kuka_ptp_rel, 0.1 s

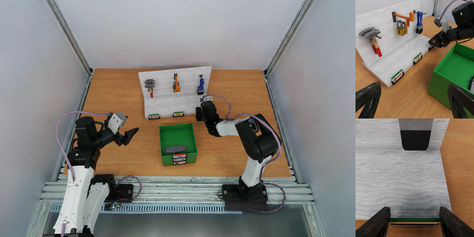R joints 28 105 46 24 18 12, 428 -136 63, 82 10 -56, 12 -99 0, 55. L joints 3 35 34 -26 44 20, 228 198 244, 67 -66 -34, -70 -71 0, 75. Camera -156 5 951, 50 0 -86, 0 -100 1

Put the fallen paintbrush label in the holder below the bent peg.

R: PTP_REL {A1 -0.17, A2 0.63, A3 -0.54, A4 1.88, A5 -0.27, A6 -0.47}
R: GRIP(14.6)
L: GRIP(75.8)
